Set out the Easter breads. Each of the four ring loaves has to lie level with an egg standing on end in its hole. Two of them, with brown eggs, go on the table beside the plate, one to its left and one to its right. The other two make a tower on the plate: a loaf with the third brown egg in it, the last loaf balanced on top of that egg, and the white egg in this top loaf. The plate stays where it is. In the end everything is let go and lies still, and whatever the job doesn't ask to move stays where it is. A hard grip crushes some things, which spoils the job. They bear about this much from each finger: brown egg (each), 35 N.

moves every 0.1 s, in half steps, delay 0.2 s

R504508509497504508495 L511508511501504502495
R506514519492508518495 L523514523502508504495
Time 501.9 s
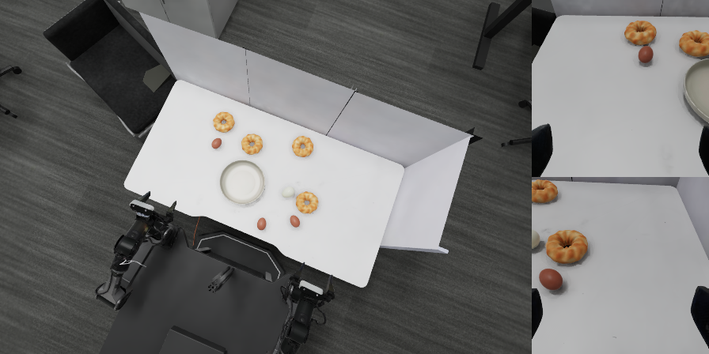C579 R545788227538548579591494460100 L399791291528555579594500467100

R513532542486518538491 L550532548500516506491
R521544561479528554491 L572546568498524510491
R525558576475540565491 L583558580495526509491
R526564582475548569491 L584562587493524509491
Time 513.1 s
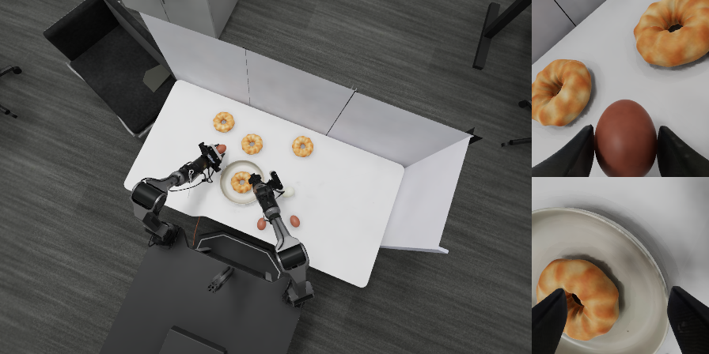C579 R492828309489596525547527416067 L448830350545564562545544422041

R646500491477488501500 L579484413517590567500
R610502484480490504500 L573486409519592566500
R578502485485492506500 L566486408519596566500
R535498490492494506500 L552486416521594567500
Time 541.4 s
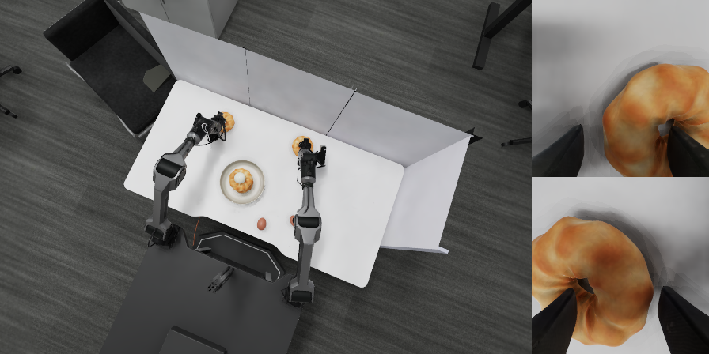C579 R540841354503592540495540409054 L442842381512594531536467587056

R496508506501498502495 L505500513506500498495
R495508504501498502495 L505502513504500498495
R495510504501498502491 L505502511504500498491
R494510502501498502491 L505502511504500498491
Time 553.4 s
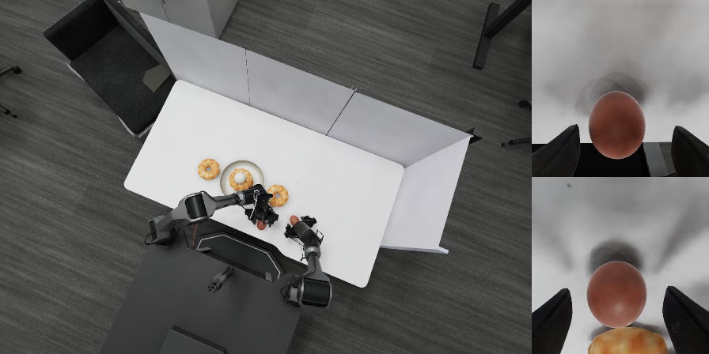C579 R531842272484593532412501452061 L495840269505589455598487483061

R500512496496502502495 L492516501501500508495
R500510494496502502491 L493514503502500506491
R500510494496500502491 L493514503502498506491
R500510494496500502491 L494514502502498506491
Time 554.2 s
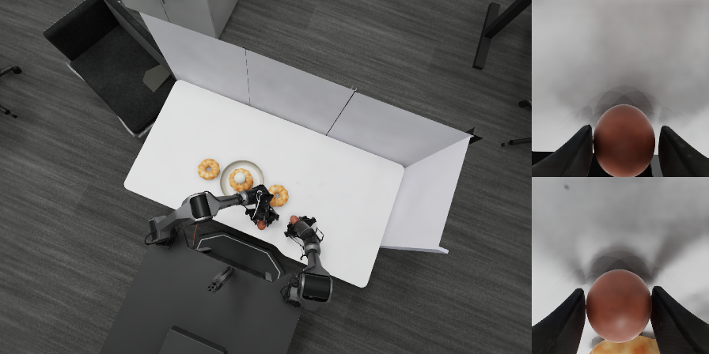C579 R531844273483593532412501452042 L494843269500589455598492484043

R498488496500500500495 L499488503501500491495
R500464494504502500495 L497464503502500484495
R499440492509500501495 L495440504501498476495
R498436490511500500506 L497436503501498476506
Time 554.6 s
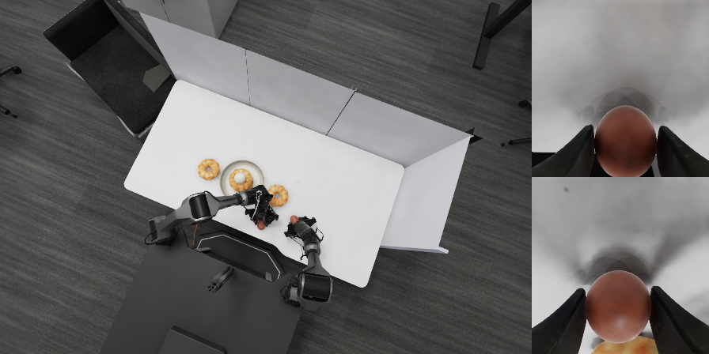C579 R532843273484593533412501453041 L494843269501590456598491483041

R499448487509500501500 L499446503500498480500
R501468491 L499468503500498489500
R500484496 L501484502500498494500
R501490497 L501492502498496494500
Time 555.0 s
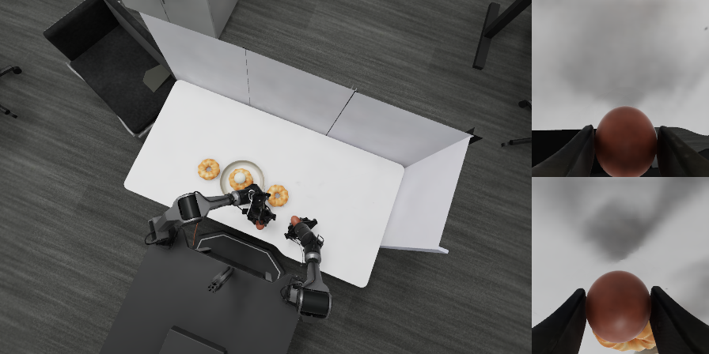C579 R531835272484591538411503454041 L493834269509590457597482482041

R502492499 L501492502
R502492499 L502492504
R500492500 L503492503
R500494500 L503494503
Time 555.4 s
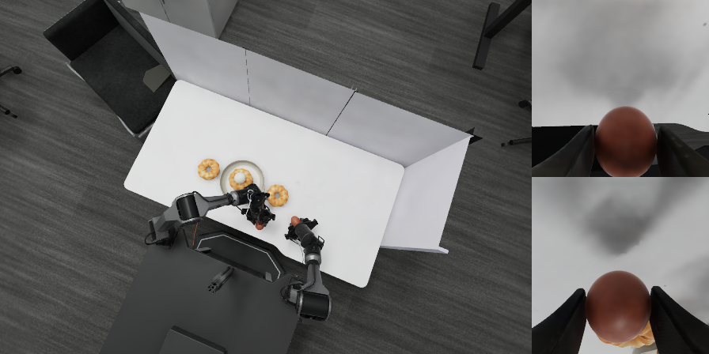C579 R531834271484591538411503454041 L492833269510589456597481483041

L501496502
hold
hold
hold
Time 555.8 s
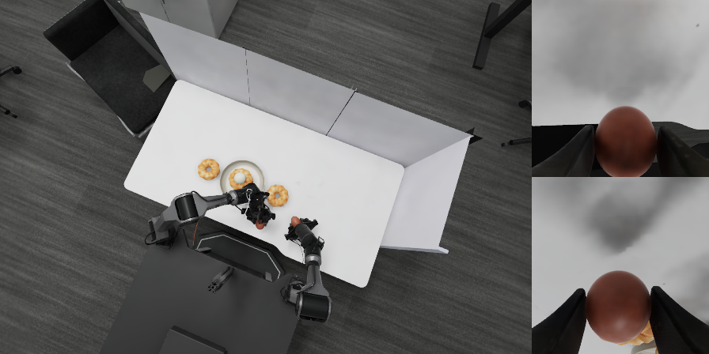C579 R531833271484591538412504453041 L493833269512589456596479484041

hold
R510498502504492490500 L497486514507498495500
R519498505507482480500 L494470528512496488500
R533496517516462456500 L482438562528492473500
R543492530526444437500 L470414590543486463500
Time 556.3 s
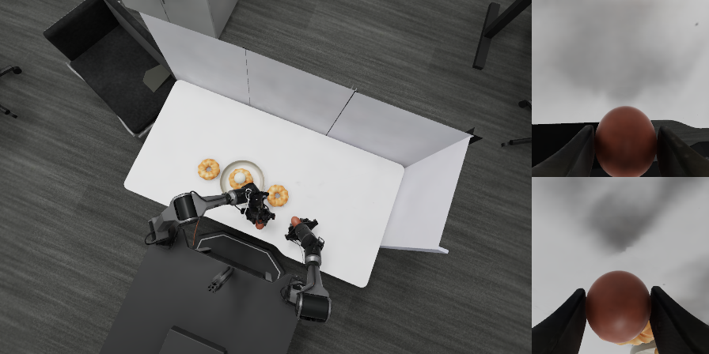C579 R532833271485591538413505452041 L492831270514589457596478485041

R531486543533424428500 L454406619557482455500
R513482553536412426500 L443408634565480453500
R489480557537404428500 L429418642573482457500
R474482558536402431500 L420426646578482459500
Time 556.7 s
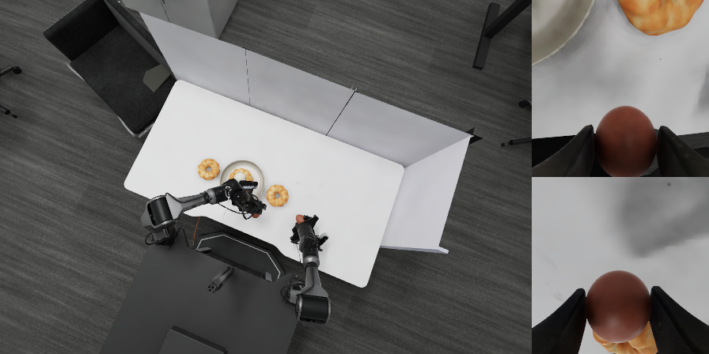C579 R538832275500588547438537431041 L487817284536591480591461486041

R461484557535402429500 L408438644585482465500
R454486556535402427500 L399446642591484469500
R451486553537404422500 L387462629597488479500
R449484554539410421500 L378476618601492488500
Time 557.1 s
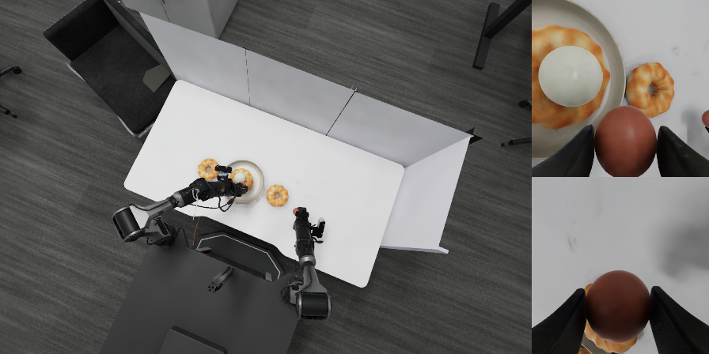C579 R533829284501577564500564423041 L472805307556580523582448477041

R446484553541412416500 L377508595595496504500
R444482552543416415500 L379532579588498518500
R443480550544422412500 L388566559566496533500
R440480549547424409500 L401590548547494539500
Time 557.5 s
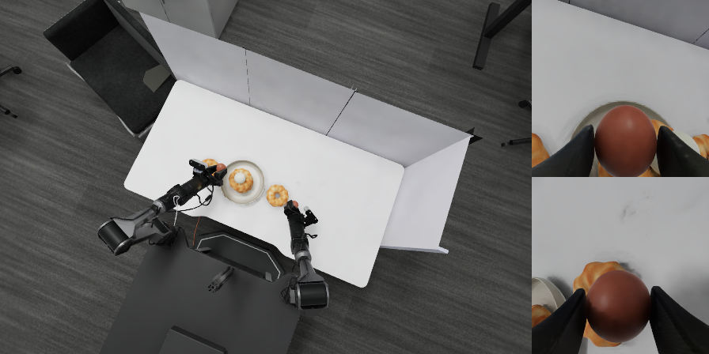C579 R525827292495564577562563452041 L450806325557555561582463457041

R438480548549430408500 L432600528526498537500
R438478548554436410500 L453598517512500530500
R449490543547450426500 L478568509506500515500
R461502536541464442500 L492542506504500505500
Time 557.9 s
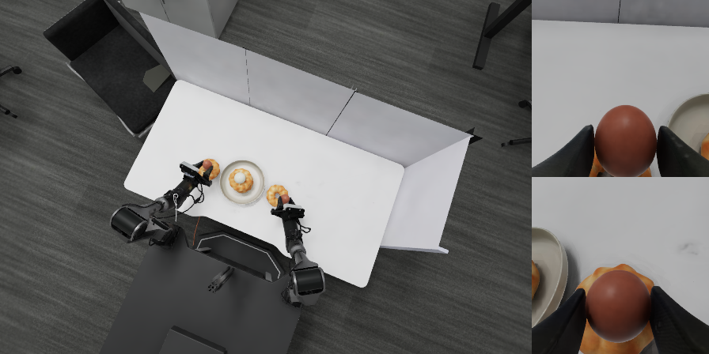C579 R516827298486550585596528499041 L434822331545550574588491453041

R476510525527480467500 L502518504
R485512517516490482500 L503508503
R492504512510496494500 L503504501
R494496511509498496500 L502504499
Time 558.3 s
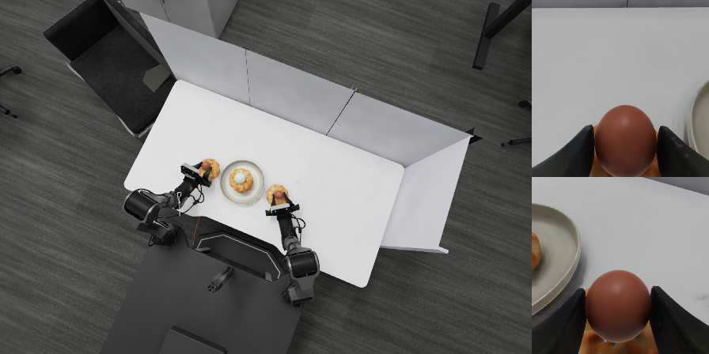C579 R510829301482540590598498521041 L432828332542550575588495453041

R496490510508498499500 L502504499
R495490509508498499500 L502504499
R495490509508498499500
R495490509508498499500
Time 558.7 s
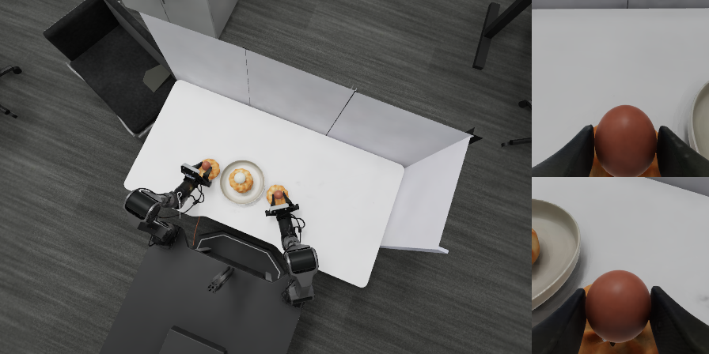C579 R510830302482540590598496522041 L432829332542550576588495453041

R497492508506498500500
R495496504
R496498502
hold
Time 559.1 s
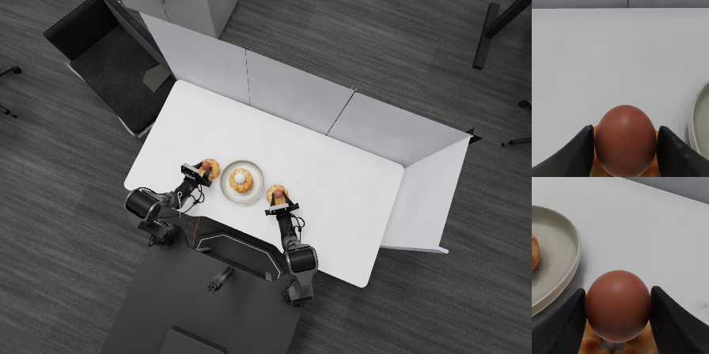C579 R510829303481537591597495522041 L432829333542550576588495453041

hold
R498506501 L502506499
R498512501 L502512499
R498522501499500498500 L502522499
R498530501 L500528500
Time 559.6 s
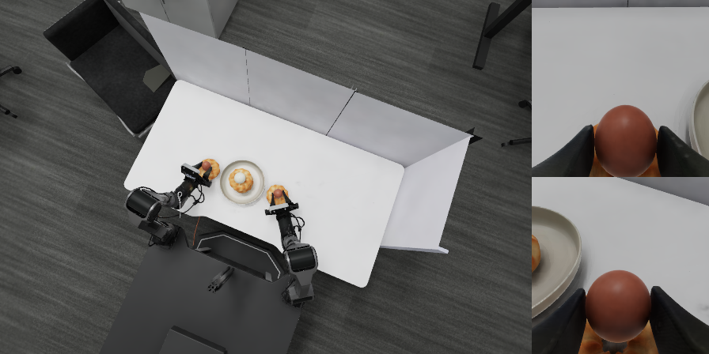C579 R510830303481537591597495522041 L432830332542550575588496453041

R500530500 L499526498
R502526499 L501522497
R501516497 L501516497
R501510497 L500512500
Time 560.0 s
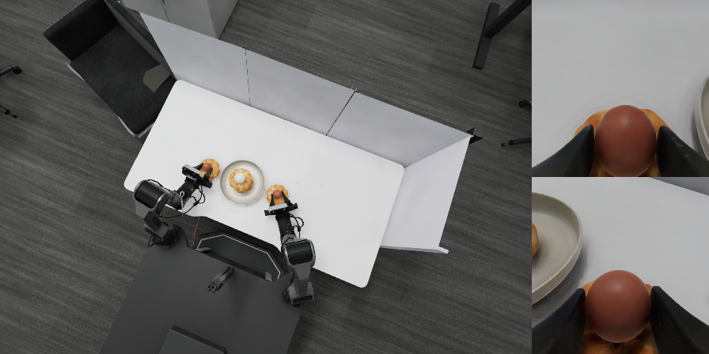C579 R509835303481537591597494523041 L432834332542550575588496453041

R503510497 L500508500
R503508497 L501506497
R503508497 L500506496
R503508497 L498506496
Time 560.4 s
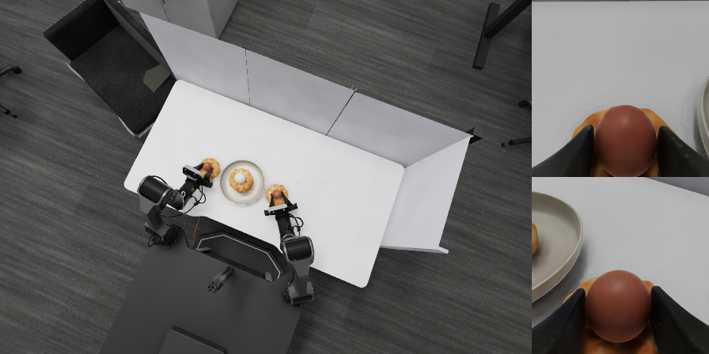C579 R509835303480536591597494523041 L432835333543548576588496453041

R503508497 L498506496
R503506497 L499506498
R503506497 L499506498
R503506497 L499506498
R501506497 L499506498
R501506497 L499504498
R501504497 L499504498
R501504497 L499504498
R501504497 L499504498
R501504497
R501504497
R501504497
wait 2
R502500499497500499518 L500500500498502501518
R500496500497500499518 L500496500498502501518
R502490499500500500510 L500486500502500499510
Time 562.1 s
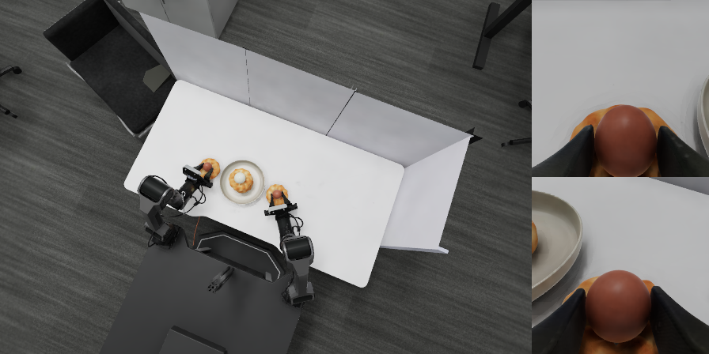C579 R509836303481536591597494523045 L432836333543549576588496453045

R500476500 L501472502506500498500
R505460485507500501500 L493460488507500497500
R507448471507500501500 L485448474507500497500
R513436447507500501500 L476442462504498500500
